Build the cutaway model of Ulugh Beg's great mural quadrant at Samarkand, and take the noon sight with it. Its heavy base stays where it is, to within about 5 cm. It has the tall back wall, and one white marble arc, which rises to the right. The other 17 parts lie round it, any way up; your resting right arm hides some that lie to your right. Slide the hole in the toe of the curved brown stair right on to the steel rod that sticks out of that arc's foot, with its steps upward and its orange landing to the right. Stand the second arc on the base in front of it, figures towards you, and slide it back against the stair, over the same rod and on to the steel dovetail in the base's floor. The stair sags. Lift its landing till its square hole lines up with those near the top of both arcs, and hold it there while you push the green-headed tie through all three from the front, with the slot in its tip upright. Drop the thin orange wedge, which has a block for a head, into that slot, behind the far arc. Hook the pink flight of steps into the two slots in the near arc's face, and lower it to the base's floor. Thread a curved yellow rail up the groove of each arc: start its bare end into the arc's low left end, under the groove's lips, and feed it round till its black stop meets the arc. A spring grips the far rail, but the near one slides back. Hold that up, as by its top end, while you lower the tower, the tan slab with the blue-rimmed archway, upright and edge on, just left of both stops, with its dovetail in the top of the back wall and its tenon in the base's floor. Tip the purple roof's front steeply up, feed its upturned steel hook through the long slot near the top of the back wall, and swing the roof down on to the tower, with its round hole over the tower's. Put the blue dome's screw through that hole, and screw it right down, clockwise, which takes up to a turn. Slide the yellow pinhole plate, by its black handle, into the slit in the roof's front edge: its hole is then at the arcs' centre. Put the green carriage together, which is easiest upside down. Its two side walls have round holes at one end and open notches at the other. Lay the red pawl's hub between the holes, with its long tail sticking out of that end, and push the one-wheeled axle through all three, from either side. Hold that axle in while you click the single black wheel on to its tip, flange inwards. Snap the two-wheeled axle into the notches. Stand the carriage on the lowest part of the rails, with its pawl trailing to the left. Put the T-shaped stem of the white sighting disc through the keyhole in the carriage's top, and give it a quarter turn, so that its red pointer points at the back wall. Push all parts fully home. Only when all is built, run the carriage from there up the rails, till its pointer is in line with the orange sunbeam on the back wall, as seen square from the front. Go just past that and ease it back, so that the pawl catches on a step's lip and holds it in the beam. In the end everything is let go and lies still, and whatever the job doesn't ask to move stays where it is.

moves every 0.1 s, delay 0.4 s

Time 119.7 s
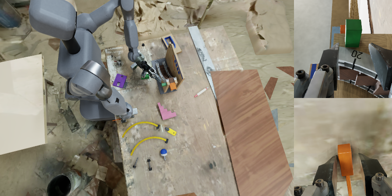C575 R449772280475597495524502403013e447612296 L526730342569502428501600503035e466663457

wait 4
R500489500 L499486505500504506540
R500479500 L498471510500508512540
R517474508500499494490 L509462516501507513535
R533474516501499488490 L515469517503505514516
R537478519501499486490e463482497 L521476516503502512506
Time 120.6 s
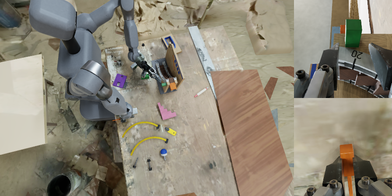C575 R449770280474596495523502403013e444610296 L525729342567505426496600503045e463659459

R534482518501498487490e467487490 L523479514501500509500e482487513
R532484520502498488490 L522484511501500509500e487495511
R521489513502499493490 L516488507500500506500
R520489512501498492490e483496491 L517487507499500505500
R526487515501498490490e479496487 L519491508499501509500
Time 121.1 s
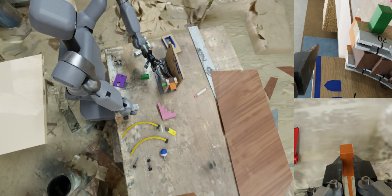C575 R461759286490599496524498403013e432603298 L532717350558523422472596508079e451643467

R531485521502498488490 L526485511498500510500
R520490513502498492490 L519487508499500505500
R519490512501498492490e486499488 L517490507498501504500
R525487515501498490490e484500484 L517493506497502508500
R531484521502497488490 L523491509496501509500
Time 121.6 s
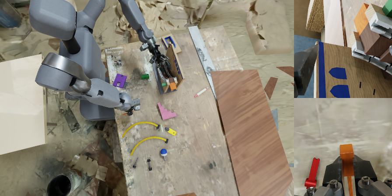C575 R473753293507600498526497403014e422600294 L540712354552531421457590507079e448641470

R520489514502498492490 L516493506497500505500e504508502
R518489513502499492490e490502486 L513497506497501505500e505513504
R524486516502499490490e490503482 L512499506495503508500
R530483521502498488490 L517497510494503508500
R519489514501498492490 L513498508496501505500
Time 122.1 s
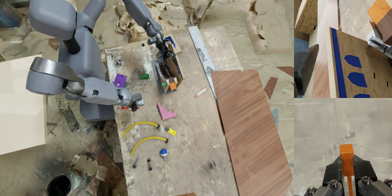C575 R484748300522597501528494404014e416600290 L548708357547533418447585504079e450643470

R517488512501498493490e495503489 L507500503
R523484514502498490490e494504487 Le501510506
R530480520503498488490 Le500511507
R517488513501499493490
R517487512501499493490
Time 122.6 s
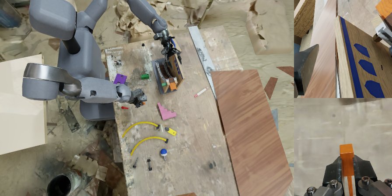C575 R494742305537593503528491404014e414601286 L553708361540532414439579501079e452648471

R523482514502499490490e498505487
R527478517502499488490e500507483
R517486513502499493490 Le500508505
R517486512502499493490 Le500509506
R523481513503500490490
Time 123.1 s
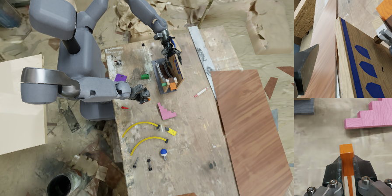C575 R506734312552585506528490405014e413602283 L553708360540532414439579501079e452651472

R527477516503500489490e505507486
R516486511502500494490e504508485
R517485512503500493490
R522480513504500490490
R526476515504500489490
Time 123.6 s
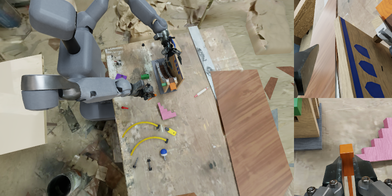C575 R516725318565575509526489404014e413604278 L553708360540532414439579501079e452652473

R516486509502500494490e507508488 Le500507504
R517486509503501494490e509510486 Le500507505
R523480513505501491490
R527476515505500489490
R517486509502500493490
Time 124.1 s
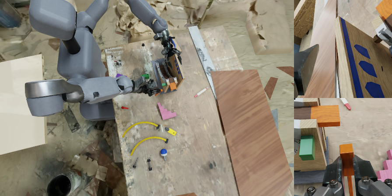C575 R525716323575565512525490404014e416606275 L553708360540532414439579501079e452653474

R517487509503500494490e513508493
R524482512504500491490e517510493
R529478515506501489490
R517489510503500494490
R517492512503499494490 Le500506503
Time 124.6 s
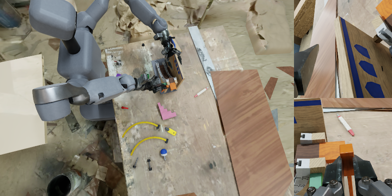C575 R535708328584553515522493403014e422609272 L553708360540532414439579501079e452654475

R524488517504498491490 Le500506504
R527489519504498491490
R519494513503499494490
R514500512502499496490e519510501
R511503514501498497490e519511500
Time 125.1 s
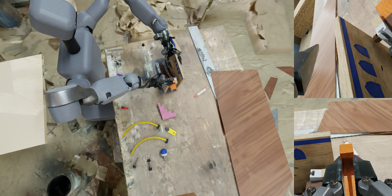C575 R547699335591537519522497402014e430613272 L553708360540532414439579501079e452655475

R510504514501498498490
R509503511501499498490
R508501509501499498490
R506502508e510509497
R505501508500499498490e509510495
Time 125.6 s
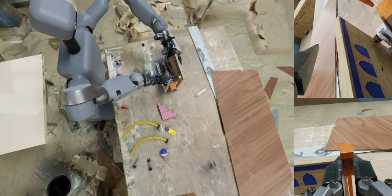C575 R554699341593530523524499403014e440617274 L553708360540532414439579501079e452656475

R505501507
R505501507501499499490
R505500506 Le500505503
R503500504e505507496 Le500505503
R501499503e503506495
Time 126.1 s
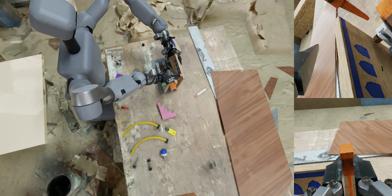C575 R556700344593527524525499403014e445620274 L553708360540532414439579501079e452656476

hold
hold
hold
hold
hold
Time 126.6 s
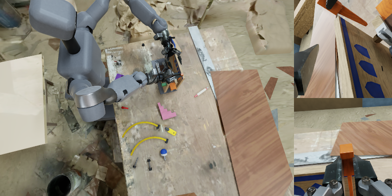C575 R558700346593526525526499403014e447622273 L553708360540532414439579501079e452657476

R500503501
R500506502
R500507502
R500504502e504507495
Re502506494
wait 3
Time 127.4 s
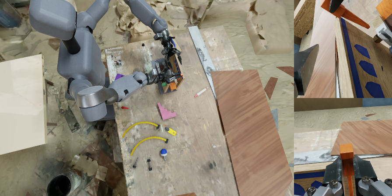C575 R558702346593526525526499403014e448623273 L553708360540532414439579501079e452657476

R499503500
R499506499
R499505499
R499507499e503509492
R499507500e505512490
R498507500
